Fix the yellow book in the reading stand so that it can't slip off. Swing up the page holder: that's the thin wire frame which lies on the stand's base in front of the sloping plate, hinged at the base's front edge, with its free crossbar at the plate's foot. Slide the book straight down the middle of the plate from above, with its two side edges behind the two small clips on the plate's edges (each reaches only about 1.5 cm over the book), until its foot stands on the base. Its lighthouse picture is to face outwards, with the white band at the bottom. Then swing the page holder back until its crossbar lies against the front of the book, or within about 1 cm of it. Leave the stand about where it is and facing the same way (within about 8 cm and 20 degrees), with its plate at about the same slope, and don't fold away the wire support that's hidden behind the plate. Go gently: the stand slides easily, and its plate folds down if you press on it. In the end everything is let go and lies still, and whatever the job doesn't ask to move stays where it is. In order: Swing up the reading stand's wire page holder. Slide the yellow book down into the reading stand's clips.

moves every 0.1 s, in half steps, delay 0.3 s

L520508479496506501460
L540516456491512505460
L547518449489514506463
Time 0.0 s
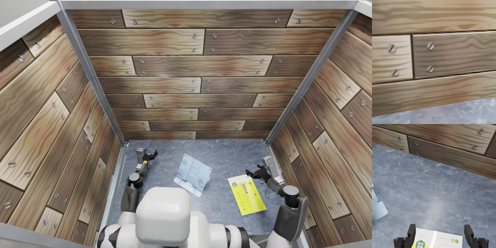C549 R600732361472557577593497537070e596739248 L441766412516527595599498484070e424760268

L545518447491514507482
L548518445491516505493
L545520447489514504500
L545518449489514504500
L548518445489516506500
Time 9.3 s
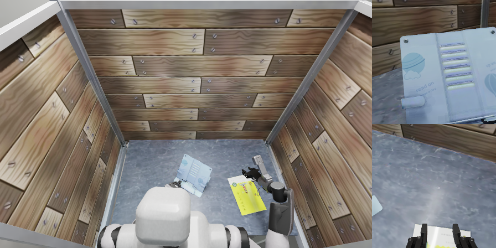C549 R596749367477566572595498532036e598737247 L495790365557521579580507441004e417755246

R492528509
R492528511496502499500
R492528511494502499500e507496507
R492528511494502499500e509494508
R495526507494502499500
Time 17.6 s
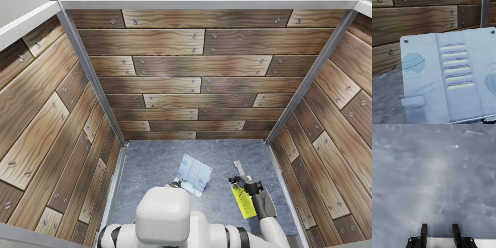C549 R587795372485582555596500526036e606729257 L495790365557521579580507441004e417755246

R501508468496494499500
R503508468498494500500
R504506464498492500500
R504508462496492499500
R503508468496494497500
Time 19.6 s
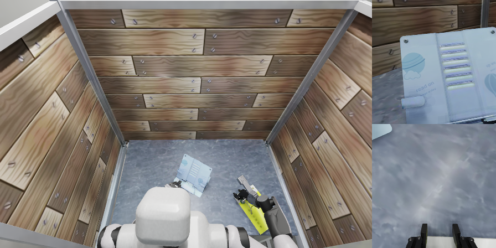C549 R590795347472582550587499550036e608713238 L495790365557521579580507441004e417755246

R509508469
R511506471498496500500
R511506467498494500500
R512506465498494500500
R514508466496494499500
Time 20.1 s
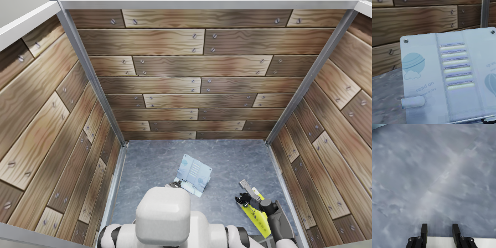C549 R591795341469582548583500555036e607711234 L495790365557521579580507441004e417755246

R516506464496494499500
R516506466498494498500
R512508478
R508508487
R506494487501502504509
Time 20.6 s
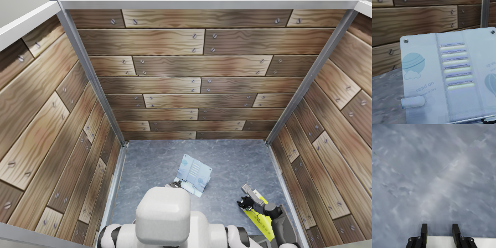C549 R593795334466582546579499561036e606709231 L495790365557521579580507441004e417755246

R505482483507504509509
R507476483509506510506
R507476485511506510500e467514464
R504476488509504508500e469516468
R507484483505506505500
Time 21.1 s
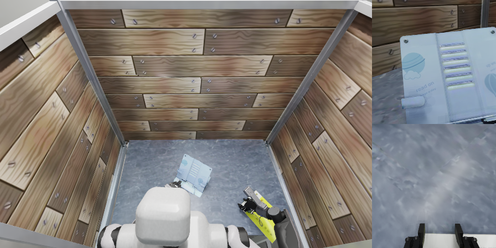C549 R594792331463579549580501559044e603709226 L495790365557521579580507441004e417755246

R508490479503508505500
R509494471503508507500
R509494471503508505500
R511496469501510504500
R507494469501508504500e462514471
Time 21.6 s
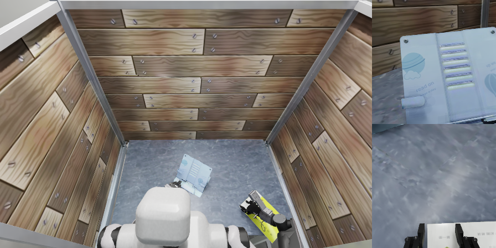C549 R596789327461574555583502556044e597711220 L495790365557521579580507441004e417755246

R507494471501508504500e462518473
R508492477503510505500
R508492477503508505500
R508492473501508504500
R511494471501508504500
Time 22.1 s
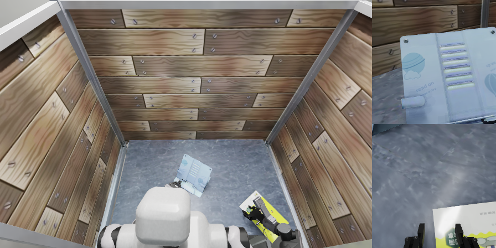C549 R598788319463572559587505549044e589712213 L495790365557521579580507441004e417755246

R509494469501508506500e462516482
R509496469501510506500e460518483
R512492476503512505500
R510492473503508505500
R510496473501506504500
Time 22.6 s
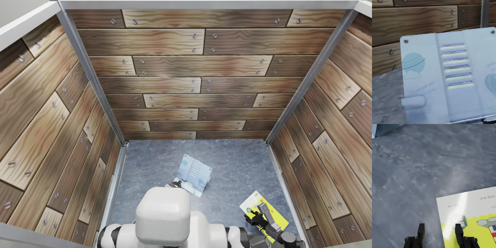C549 R600786312463569562590508543044e582712209 L495790365557521579580507441004e417755246

R511496471501510504500
R511494471503512507500e470506487
R511496469503512509500e469506489
R512494474505512507500
R511494471503510507500
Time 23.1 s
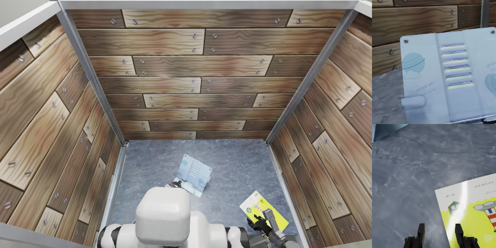C549 R602785306465566567592512537044e575713205 L495790365557521579580507441004e417755246

R511496471503510507500
R513496472505514509500
R511496471504516511500
R511496469506516511500
R510496473506514511500
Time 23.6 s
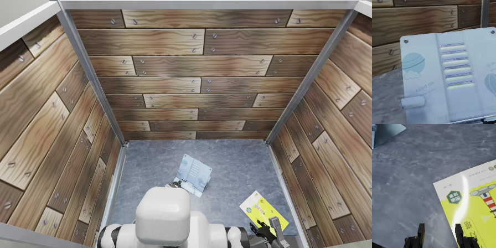C549 R604783300468560573594517528044e569713203 L495790365557521579580507441004e417755246

R514498474508520515500
R516496476511526520500
R511500482508518513500
R509500483508518513500e493494495
R511496482513522520500e491492494
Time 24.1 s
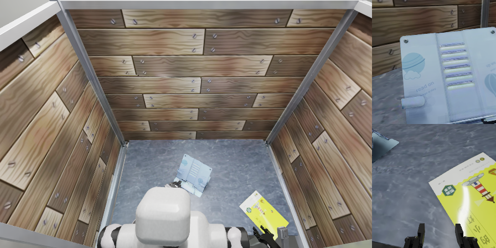C549 R607782293473551582595528514044e563714201 L495790365557521579580507441004e417755246

R513504470510526524500
R515502472512528524500
R512500476514528525500
R512500476514528525500e482498497
R512500476514528525500e487492496
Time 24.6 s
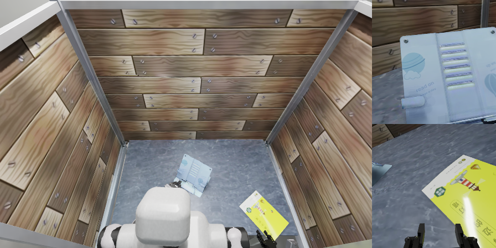C549 R610781288483538591590543499044e559715201 L495790365557521579580507441004e417755246

R510504473511526522500
R507504483506516513500
R506502487506514513500
R509498485510518516500e497490495
R507500483510518516500e499486494
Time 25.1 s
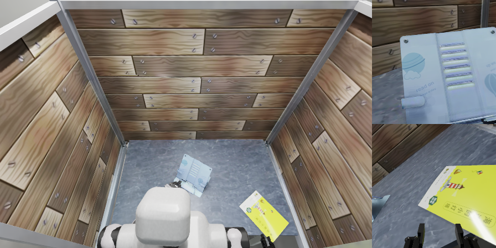C549 R614781283498526597579560486044e554716200 L495790365557521579580507441004e417755246

R503504482506514515500
R507500485506514513500
R507500485506514513500
R506500489506512511500e499490496
R506502491507512509500e503488494
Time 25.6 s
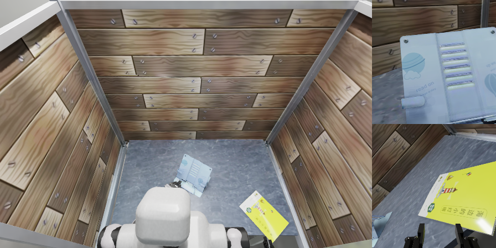C549 R616780280509519598568571480044e552715200 L495790365557521579580507441004e417755246

R502504488503510509500
R504502490503510509500
R504498490505508509500
R503498492505508509500e503490496
R503500492505508507500e505488497
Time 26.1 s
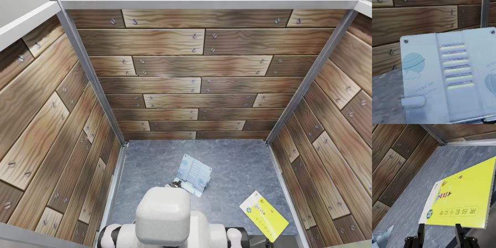C549 R618780277518515597559577477044e551714199 L495790365557521579580507441004e417755246

R501502492503506507500
R503500492503508507500
R503500492505510509500
R501498492505508509500
R503498494505508507500e505488497
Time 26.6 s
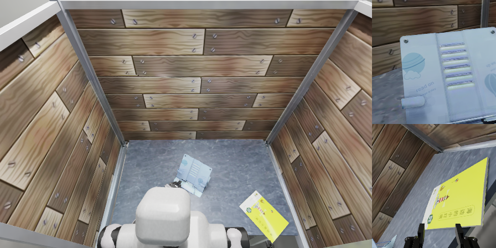C549 R619780275524513596552582476044e550713199 L495790365557521579580507441004e417755246

R503498494505508507500e507486495
R499502496503504507500
hold
hold
hold
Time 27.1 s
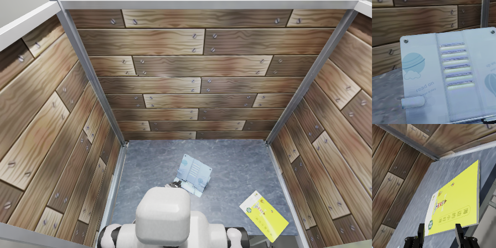C549 R620780273530510595545586476044e549712199 L495790365557521579580507441004e417755246

hold
R502510500502510511500
R504522499507520521500
R500526502510524526500
R499526504510524526500e490500500
R499524504510524526500e498494498
R497528504508520528500
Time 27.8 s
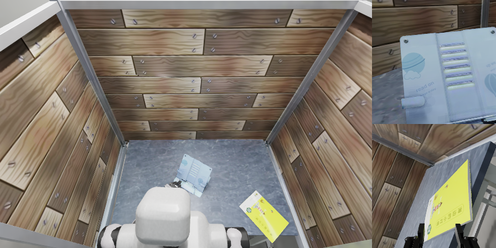C549 R621783273538511592534591475044e547713199 L495790365557521579580507441004e417755246

R499526504508522526500
R499526504508524526500
R499524504510524526500e509494497
R501524504510522526500e521488495
R500520514503510517500
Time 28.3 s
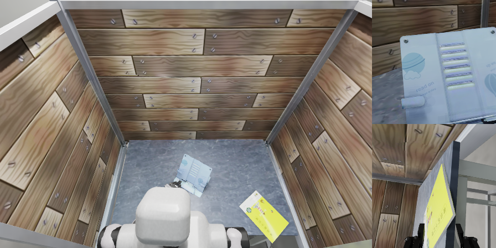C549 R622791273556517581503598478044e544713199 L495790365557521579580507441004e417755246

R507508519503504507500
R513502520e533500499
R515502519502502502500e538496500
R510506516
R504502511500500502500
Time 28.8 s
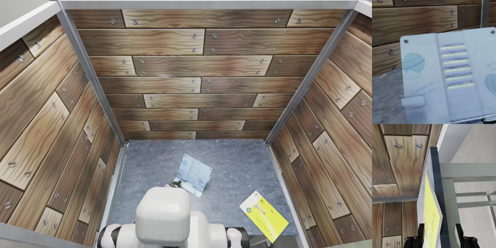C549 R623795274563520575488598484044e545713199 L495790365557521579580507441004e417755246

R507500509
R508500511
R510500514
R510498512
R511498510
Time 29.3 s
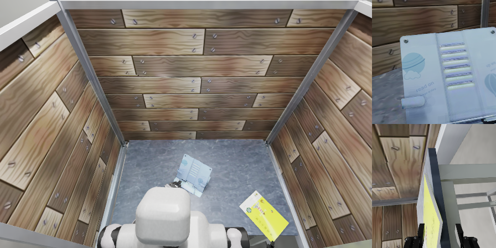C549 R625796277563521575486598484044e550714199 L495790365557521579580507441004e417755246

R509498508
R509500510
R509500508
R507498507
R507500505
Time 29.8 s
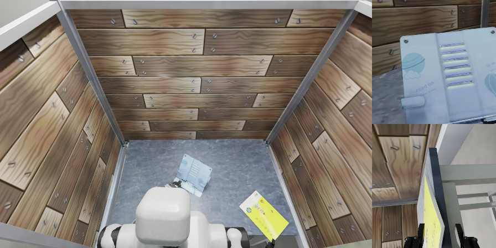C549 R627796280563521575486598484044e552715200 L495790365557521579580507441004e417755246

R507500507
R509500508
R509500508
R509500508
R509500508
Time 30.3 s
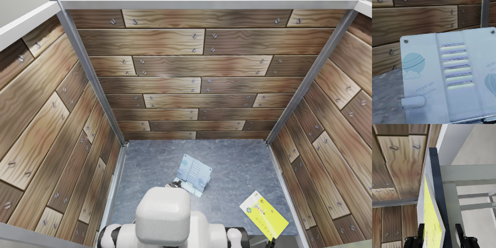C549 R628796281563521575486598484044e552716200 L495790365557521579580507441004e417755246

R507500505
R506498503500500500460
R504498501500500500460
R502498500500500498468
R502498500500500498488
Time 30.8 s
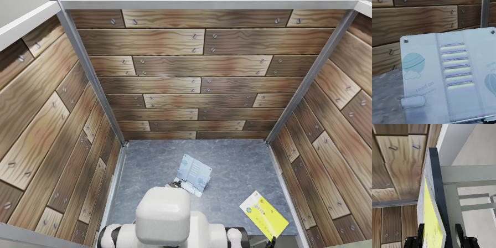C549 R629796282563521575486598484032e553717201 L495790365557521579580507441004e417755246

R500500500500500500490
R500500500500500500491
R500500500500500500491
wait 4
R500488502502500498491
R501476504505500495491
R501468506507500493491
R499470506507500495492
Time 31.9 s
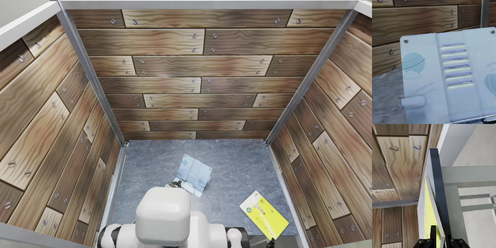C549 R630796283563520575487598485010e553717201 L495790365557521579580507441004e417755246

R499474506505500495492
R498474510505496495493
R498472514505494495494
R497470516505492493494
R499466518506492491494
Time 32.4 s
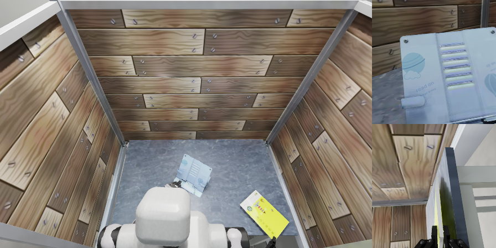C549 R630789284563514576492599489007e552716200 L495790365557521579580507441004e417755246

R499468516505492493494
R500472514505494495494
R497472516505492493494
R497472520506488491494
R498472522505488493494
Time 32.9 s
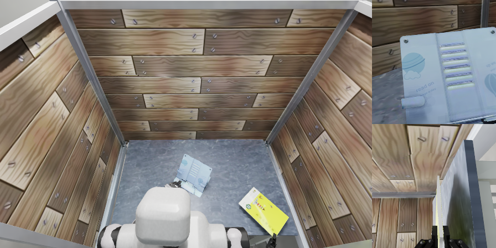C549 R629783287559508580497600492007e554715200 L495790365557521579580507441004e417755246

R499472520503488492494
R496470522503488492494
R497474518505490493494
R497474518505490493494
R499474518503488492494
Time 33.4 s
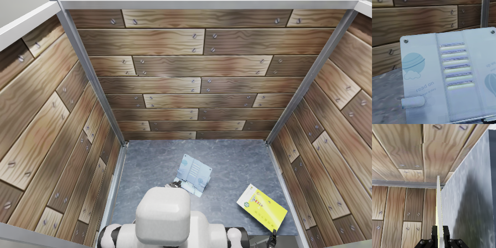C549 R628778292552503585504600494007e557714200 L495790365557521579580507441004e417755246

R499472520503488492494
R497472520503488492494
R496470522505488493494
R497474518505490493494
R497474518503490492494
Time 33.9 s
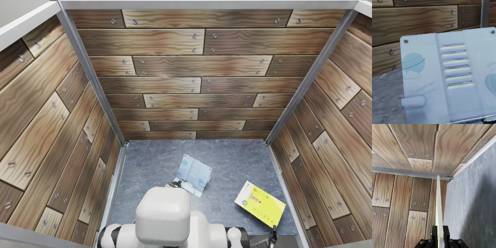C549 R627772296543498590511599497007e561712200 L495790365557521579580507441004e417755246

R497474518503488492494
R496470522505486493494e501508504
R496472522505488493494e497512504
R501470518505490493494
R500476514503490492494
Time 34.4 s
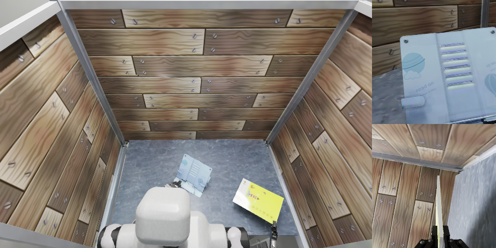C549 R626767301532494595517599500007e564712201 L495790365557521579580507441004e417755246

R497476516503490492494
R495474517503490492494e499510504
R494470521505488493494e499514504
R497468520507488493494
R495470519505486493494
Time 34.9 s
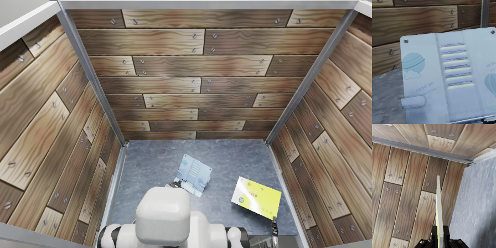C549 R625762305523491597523597503007e566713202 L495790365557521579580507441004e417755246

R497478516503490494494
R495478515503490494494e501510504
R491476517503488492494e499512504
R493470517505488493494
R491472519505488493494
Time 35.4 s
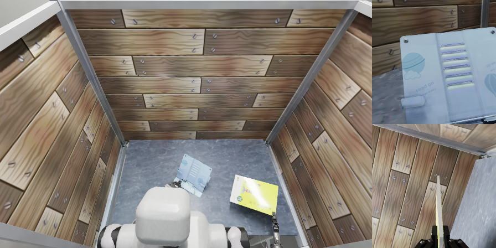C549 R623757309512488599527596508007e569714203 L495790365557521579580507441004e417755246

R489472518503486492494
R492480513503490496494
R492480513503490496494e499512504
R485478516503488494494e497516506
R489472516505488493494
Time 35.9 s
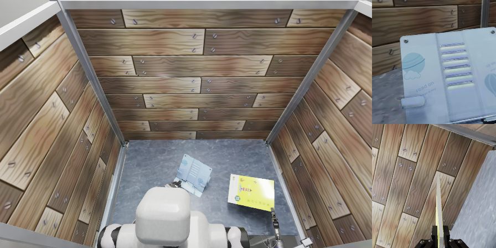C549 R621751313501486599532594513007e571714204 L495790365557521579580507441004e417755246

R485472518505486493494
R483472519503486492494
R490482513503492496494
R486482510503490496494e501510504
R482480513503488494494e501512506
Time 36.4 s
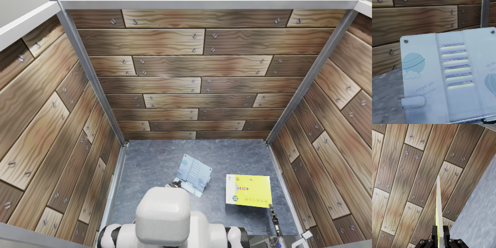C549 R618747317490486598536592517007e573716205 L495790365557521579580507441004e417755246

R483472515505488495494
R479474517503486494494
R477476516501484492494
R484482512503488496494
R482482509503490496494e503510507
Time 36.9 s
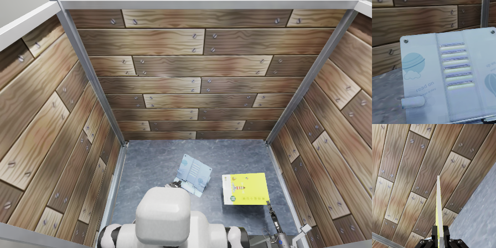C549 R614744320481486597538590521007e575716206 L495790365557521579580507441004e417755246

R480482511501488496494e501512506
R477476515503488494494
R475476516503486494494
R475476516503484494494
R482482511503488496494
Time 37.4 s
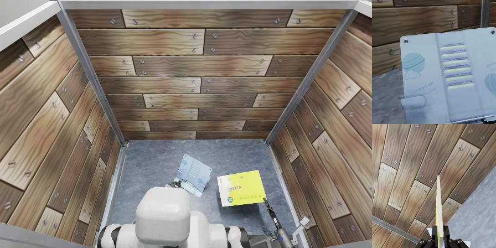C549 R609741323470488595540589524007e578716208 L495790365557521579580507441004e417755246

R480482511503490496494
R476482510501488494494e509506508
R473478514501486494494e513506510
R477474516505486495494
R475476516503484494494
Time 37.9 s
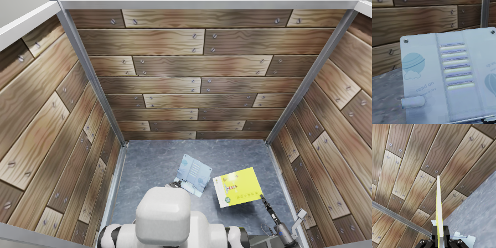C549 R603738326459490591542586528007e582715210 L495790365557521579580507441004e417755246

R480482511503488496494
R480482513503490496494
R477482515501488496494
R475480516501486494494
R475480516503488494494
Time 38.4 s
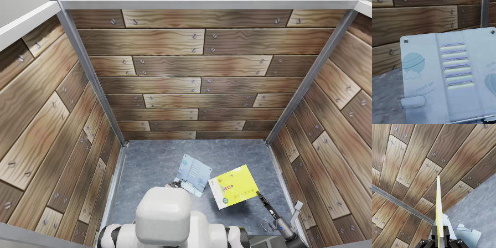C549 R599734329450492586543584533007e586715212 L495790365557521579580507441004e417755246

R475480516503488494494e514506514
R475480516503488494494
R484482512503492496494
R482484513502492498494
R479484517503490496494
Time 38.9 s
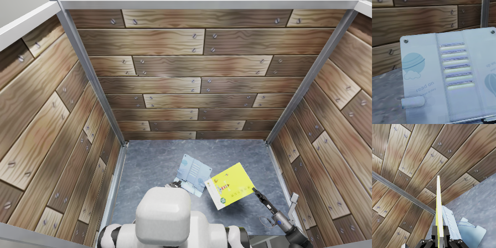C549 R593731333441495580544582538007e590715215 L495790365557521579580507441004e417755246

R475482518503488494494
R475482518503488494494
R477480518503488496494
R477480518503488496494
R477482518503490494494
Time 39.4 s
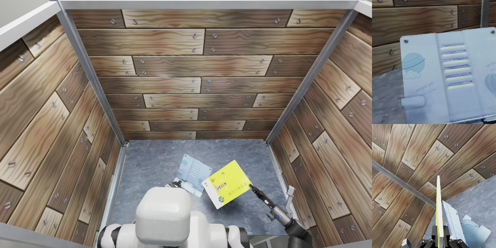C549 R589728337435497576544580541007e593714218 L495790365557521579580507441004e417755246

R477482518503490494494
R477482518503490494494
R476482520503490494494
R476482520503490496494
R477480518505490497494
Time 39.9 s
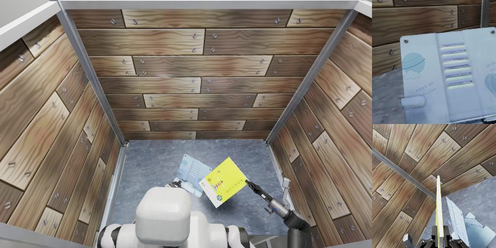C549 R584726342429500570545577545007e598714223 L495790365557521579580507441004e417755246

R477482518505490497494
R477484518503490494494
R479484517503490496494
R479484517503492496494
R479484519503492496494
